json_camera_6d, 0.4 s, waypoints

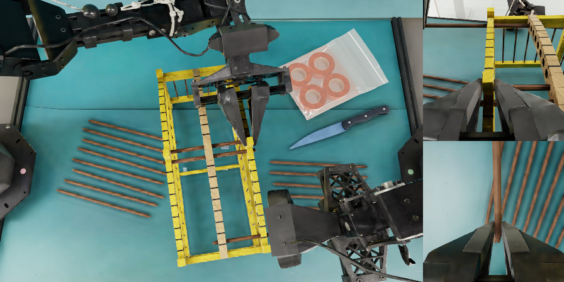R 185 131 524, 0 30 95, -14 -94 30, 4. L 59 -4 528, 15 99 1, -99 15 -3, 9. Camera 694, -1 -29 -96
{"right": {"position": [0.185, 0.131, 0.524], "rotation": [-0.990, 0.135, -0.045, -0.142, -0.943, 0.301], "gripper": 0.004}, "left": {"position": [0.059, -0.004, 0.528], "rotation": [0.029, 0.007, -1.000, -0.988, 0.149, -0.027], "gripper": 0.009}}

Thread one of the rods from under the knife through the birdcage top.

{"right": {"position": [0.145, 0.137, 0.524], "rotation": [-0.989, 0.139, -0.041, -0.145, -0.943, 0.300], "gripper": 0.000}, "left": {"position": [0.059, -0.001, 0.539], "rotation": [0.035, 0.033, -0.999, -0.989, 0.145, -0.030], "gripper": 0.000}}
